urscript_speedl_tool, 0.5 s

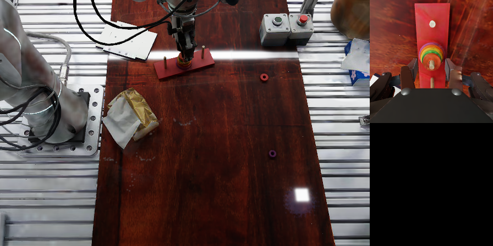R -7 782 544, 1 100 0, 30 0 -95, 45. Camera 847, 0 93 38, 100 0 0

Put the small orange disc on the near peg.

speedl(in_tool([0.000, -0.002, 0.006, 0.00, 0.00, 0.00]), a=5)
rq_move(134)
